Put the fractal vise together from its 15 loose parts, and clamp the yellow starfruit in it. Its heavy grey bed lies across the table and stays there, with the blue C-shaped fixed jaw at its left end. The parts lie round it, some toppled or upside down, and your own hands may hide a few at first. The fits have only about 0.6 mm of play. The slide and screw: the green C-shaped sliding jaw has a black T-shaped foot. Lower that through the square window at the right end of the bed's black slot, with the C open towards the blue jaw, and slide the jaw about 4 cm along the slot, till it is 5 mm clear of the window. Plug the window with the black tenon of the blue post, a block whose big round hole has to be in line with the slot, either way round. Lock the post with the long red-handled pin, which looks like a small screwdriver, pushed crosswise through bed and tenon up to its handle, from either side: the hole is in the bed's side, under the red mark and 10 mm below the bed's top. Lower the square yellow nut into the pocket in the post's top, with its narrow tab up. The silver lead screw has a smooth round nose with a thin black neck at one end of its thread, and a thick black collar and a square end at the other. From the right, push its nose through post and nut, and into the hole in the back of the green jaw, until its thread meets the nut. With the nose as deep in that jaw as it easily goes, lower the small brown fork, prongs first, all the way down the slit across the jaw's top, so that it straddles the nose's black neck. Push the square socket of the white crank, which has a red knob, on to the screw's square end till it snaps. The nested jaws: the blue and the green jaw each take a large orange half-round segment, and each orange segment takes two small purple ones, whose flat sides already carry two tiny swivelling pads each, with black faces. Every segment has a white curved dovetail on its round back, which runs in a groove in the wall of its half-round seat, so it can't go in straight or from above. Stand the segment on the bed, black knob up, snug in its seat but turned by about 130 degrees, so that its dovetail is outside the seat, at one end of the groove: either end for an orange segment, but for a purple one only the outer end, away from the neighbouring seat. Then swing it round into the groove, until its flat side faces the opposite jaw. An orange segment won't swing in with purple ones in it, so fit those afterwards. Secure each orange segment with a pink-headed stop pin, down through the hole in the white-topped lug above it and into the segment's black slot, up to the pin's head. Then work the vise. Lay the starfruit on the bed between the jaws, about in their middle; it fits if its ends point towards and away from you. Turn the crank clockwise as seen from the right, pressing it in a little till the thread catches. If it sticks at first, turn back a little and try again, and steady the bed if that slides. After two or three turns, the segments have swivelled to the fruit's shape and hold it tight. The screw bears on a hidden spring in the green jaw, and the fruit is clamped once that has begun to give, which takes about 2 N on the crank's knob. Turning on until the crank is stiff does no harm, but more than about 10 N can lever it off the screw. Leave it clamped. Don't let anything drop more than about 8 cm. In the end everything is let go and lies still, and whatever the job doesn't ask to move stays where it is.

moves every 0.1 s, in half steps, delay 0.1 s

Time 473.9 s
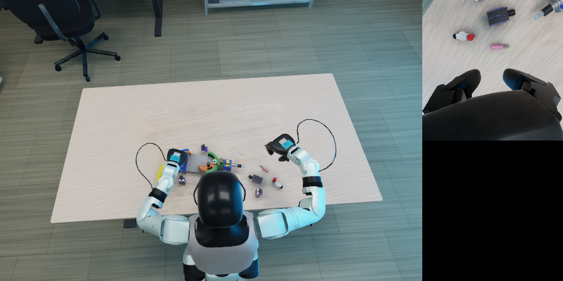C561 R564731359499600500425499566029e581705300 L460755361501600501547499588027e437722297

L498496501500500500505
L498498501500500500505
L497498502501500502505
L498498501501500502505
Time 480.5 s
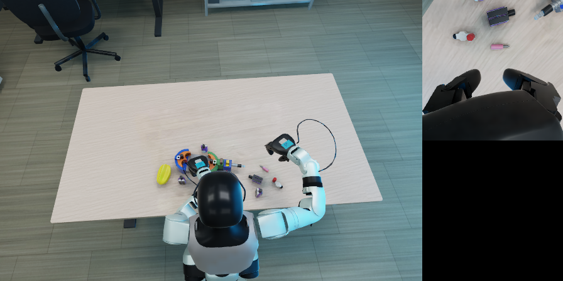C561 R564731359499600500425499566029e581705300 L483763357500600501480499598000e470733302

L519500493
L520500495
L520500495
L520500495
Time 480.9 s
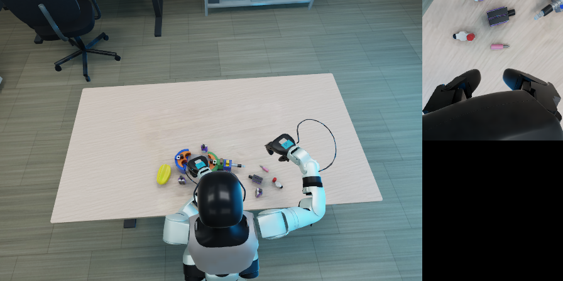C561 R564731359499600500425499566029e581705300 L482763356500600501476499597000e472733302

L520500495498506501500
L520500495498506501500
L520500495500506500500
L520500495499508498500
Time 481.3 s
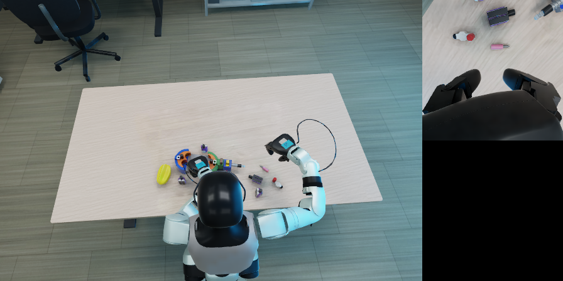C561 R564731359499600500425499566029e581705300 L482763356499600501475499597000e472732302

L520500495499508498500
L520500495499508498500
L520500495499508498500
L516500495499508498500
L512500497500506500500
L504496500500504500500
L498492501500502500500
L497476502
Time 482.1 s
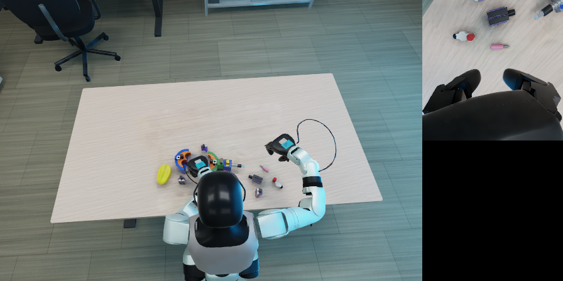C561 R564731359499600500425499566029e581705300 L482763356499600501476499597000e472732303

L497460502
L498458508503510508500
L497466511502516511500e471484525
L492482521501524516500e466482525
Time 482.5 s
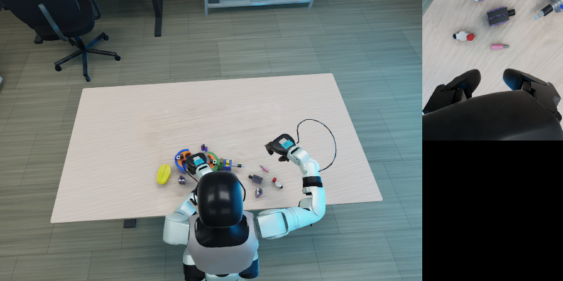C561 R564731359499600500425499566029e581705300 L481757358498600501477499597000e469731305

L492496526500530519500
L494506528498534520500
L489506532499536522500
L485506533499534522500
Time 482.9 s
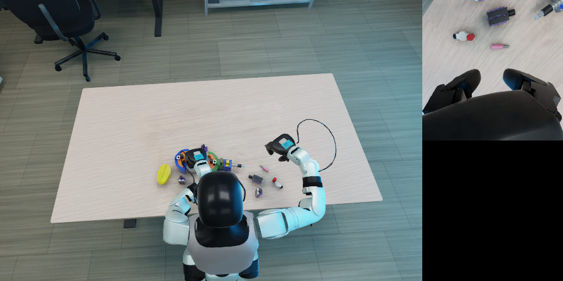C561 R564731359499600500425499566029e581705300 L478755364488599504494496600000e464729309

L488504533500534519500
L486504534500534519500
L484504536499534522500
L483504537499534522500
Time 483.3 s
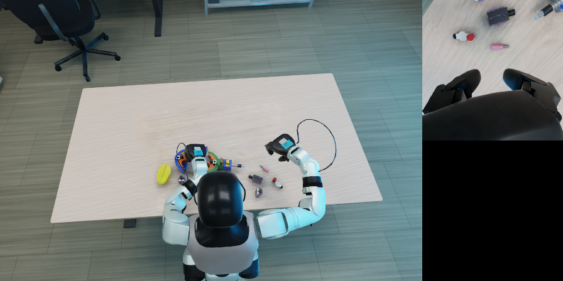C561 R564731359499600500425499566029e581705300 L476755370477597508515495599000e460726311

L480504536499532522500
L484508531500530519500
L486510527499528517500
L490518518498520513500
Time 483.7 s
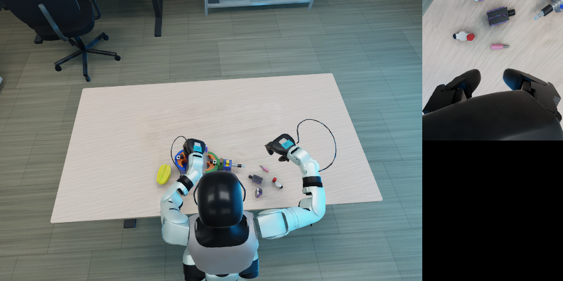C561 R564731359499600500425499566029e581705300 L473756377468594514533497594000e457724313

L492524510498512508500
L496520505499506506500
L501518502
L501516502
